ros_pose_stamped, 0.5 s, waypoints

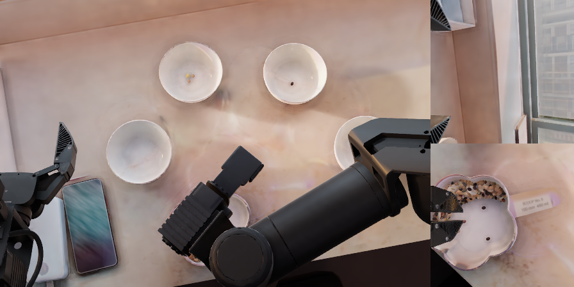R 266 64 51, 0 1 -100, -77 -64 -1, 12. L 474 296 211, 94 -14 -31, -15 -99 -1, 108. Camera 208 54 998, 22 -4 -98, -18 -98 0
right_pose: {position: {x: 0.2661, y: 0.0638, z: 0.0508}, orientation: {x: -0.906, y: 0.424, z: 0.000, w: 0.003}}
right_gripper: {position: 0.0117}
left_pose: {position: {x: 0.4738, y: 0.2962, z: 0.2113}, orientation: {x: 0.807, y: -0.066, z: 0.585, w: 0.039}}
left_gripper: {position: 0.1080}

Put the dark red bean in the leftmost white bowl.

right_pose: {position: {x: 0.2668, y: 0.0589, z: 0.0182}, orientation: {x: -0.905, y: 0.425, z: 0.002, w: -0.001}}
right_gripper: {position: 0.0115}
left_pose: {position: {x: 0.4738, y: 0.2961, z: 0.2113}, orientation: {x: 0.808, y: -0.066, z: 0.585, w: 0.038}}
